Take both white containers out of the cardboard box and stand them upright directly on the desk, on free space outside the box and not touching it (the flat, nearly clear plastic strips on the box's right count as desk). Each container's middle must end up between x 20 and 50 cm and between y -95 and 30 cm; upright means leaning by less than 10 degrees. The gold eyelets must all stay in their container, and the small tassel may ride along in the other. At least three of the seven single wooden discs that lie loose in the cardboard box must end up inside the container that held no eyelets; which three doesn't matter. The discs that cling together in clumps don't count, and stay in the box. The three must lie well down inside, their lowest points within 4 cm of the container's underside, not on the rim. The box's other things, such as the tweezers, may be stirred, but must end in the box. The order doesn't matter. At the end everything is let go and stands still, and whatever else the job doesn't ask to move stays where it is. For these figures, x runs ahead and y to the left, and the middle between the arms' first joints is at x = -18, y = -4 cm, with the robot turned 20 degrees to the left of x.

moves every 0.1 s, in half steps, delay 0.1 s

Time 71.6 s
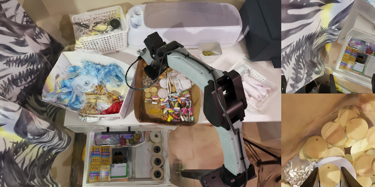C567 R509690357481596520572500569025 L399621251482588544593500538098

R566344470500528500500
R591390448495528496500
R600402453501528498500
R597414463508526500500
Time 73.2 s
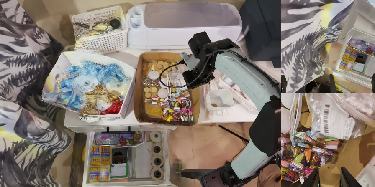C567 R549675331493600503592506539025 L399621251482588544593500538098

R562450496523512499500
R562452494523512499500
R567456487521510498500
R575458479518510495500
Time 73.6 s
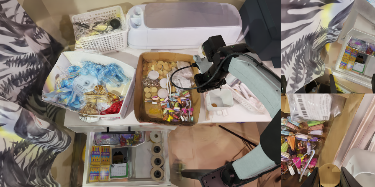C567 R559674327493600502595506530025 L399621251482588544593500538098

R566456491520508496500
R555458492520506496500
R548464487518504495500
R548464486516504495500
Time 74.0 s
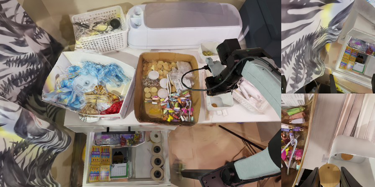C567 R568674323494600502597506523025 L399621251482588544593500538098

R543462490517502493500
R536462492517500493500
R531464495517500493500
R531466495517500493500
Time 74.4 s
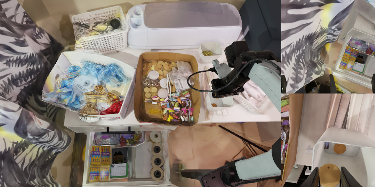C567 R573674321494600501598506520025 L399621251482588544593500538098

R531466495517500493500
R531466495517500493500
R531464495517500493500
R526464497517500493500
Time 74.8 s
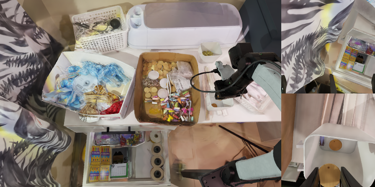C567 R575674319494600500598506519025 L399621251482588544593500538098

R520466498517498493500
R516466501517498493500
R514466502519498493500
R514464502519498493500
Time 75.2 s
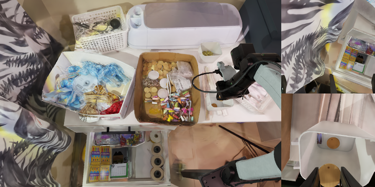C567 R576674319494600500598506518025 L399621251482588544593500538098

R516464503519498493500
R514466509517498493500
R510476509514498494500
R504488507507500496500
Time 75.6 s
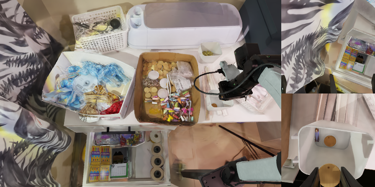C567 R578671318496600505598503519025 L399621251482588544593500538098

R502496507
R500498506
R498498506
R498500506
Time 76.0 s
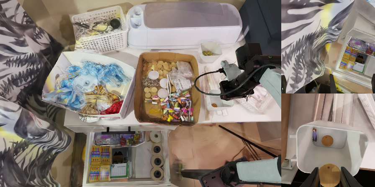C567 R578670318497600506598501519025 L399621251482588544593500538098

R498500506
R499500504
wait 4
R499518502496500501500
R499536502490500499500
R499562502488500498500
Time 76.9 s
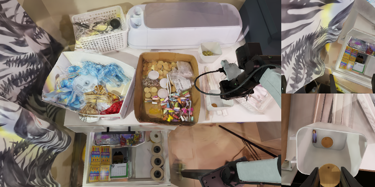C567 R578670319498600507598501519025 L399621251482588544593500538098

R502578501486500498500
R502582501486500498500
R503558505492500498500
R502548507
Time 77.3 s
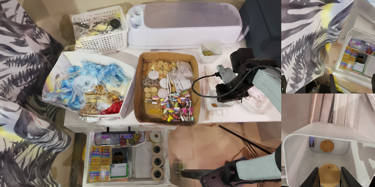C567 R579679319498600502598502519025 L399621251482588544593500538098

R502544507
R501546502
R502544501494500500500
R500540500
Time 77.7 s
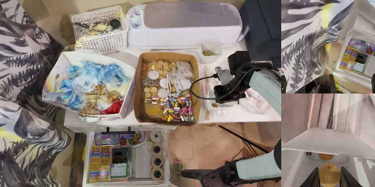C567 R579683320498600504598501519025 L399621251482588544593500538098

R501534498494500500500
R499534498494500500500
R501536496494500500500
R499538496492500500500
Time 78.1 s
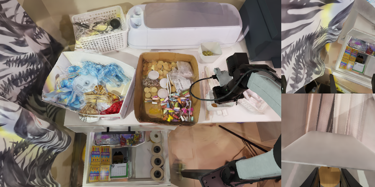C567 R579686320498600504598501519025 L399621251482588544593500538098

R499532496492500500500
R499526496492500500500
R502522494494500500500
R500522494492500500500
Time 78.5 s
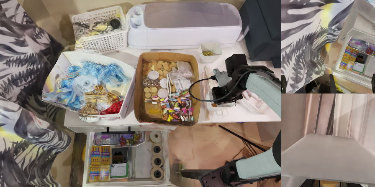C567 R579688320498600504598501519025 L399621251482588544593500538098

R500520492492500500514
R500516494494500500506
R501508496
R501504498
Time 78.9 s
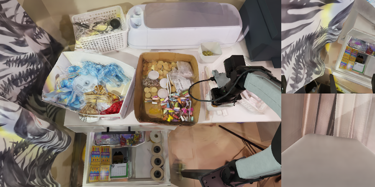C567 R579690320498600502598501519034 L399621251482588544593500538098

hold
hold
hold
hold
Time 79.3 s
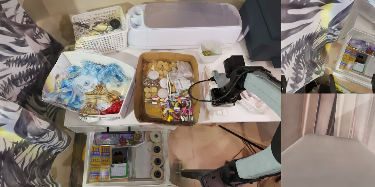C567 R579690320498600501598501519032 L399621251482588544593500538098

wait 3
R500476500
R500452500
R498408499
R499364502
R472370504504504499500
R445394496504508499500
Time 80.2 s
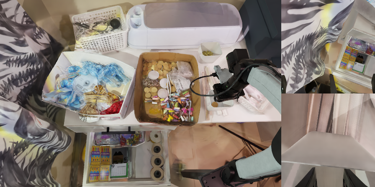C567 R579681322498600502598501519032 L399621251482588544593500538098

R423428485498510499500
R414452488498514499500
R415462497504520499500
R415474503504524499500
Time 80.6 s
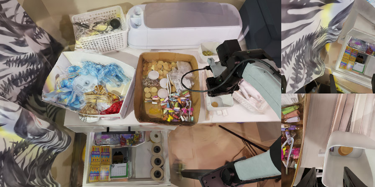C567 R566672322498600504598501518032 L399621251482588544593500538098

R441480503502522499500
R440482511504522499500
R435484514505522497500
R418486517507522498500
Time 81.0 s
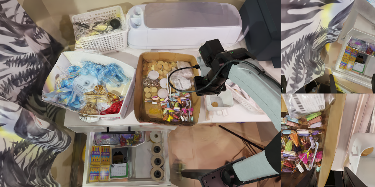C567 R555671323499600505599501511032 L399621251482588544593500538098

R435484514507518498500
R440484513506520500500
R434484517509520499500
R416484520511520499500
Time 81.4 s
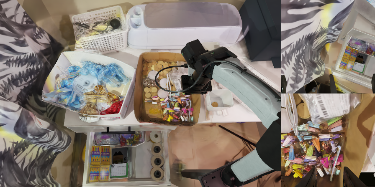C567 R544672324500600507600500504032 L399621251482588544593500538098

R433486515509516499500
R437486514509518499500
R433484519509520499500
R418484521509520499500
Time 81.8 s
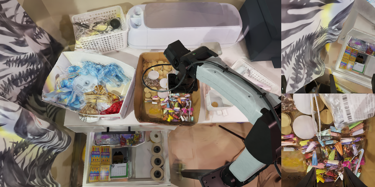C567 R532672326500600510600500498032 L399621251482588544593500538098

R436486512507516498500
R442488505505518497500
R441490507506522495500
R423490512507522496500
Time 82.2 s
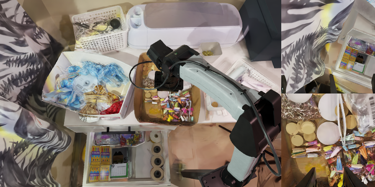C567 R520672329500599513600501492032 L399621251482588544593500538098

R440492505505518497500
R454512500506518495500
R461528503506520495500
R456538507506518495500
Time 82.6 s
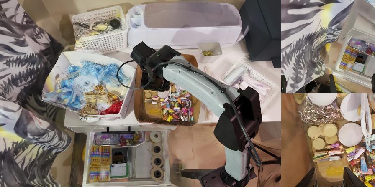C567 R509675330501599515599501485032 L399621251482588544593500538098

R457528510507514498500
R469524513510512501500
R480516517511510504500
R486518517511508504500
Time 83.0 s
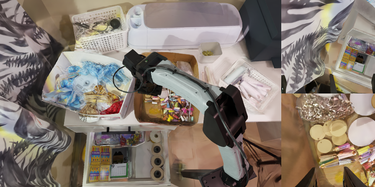C567 R505682330505599515598498479032 L399621251482588544593500538098

R493528508508508500500
R494530505507506498500
R494524505507504498500
R492520506507504498500
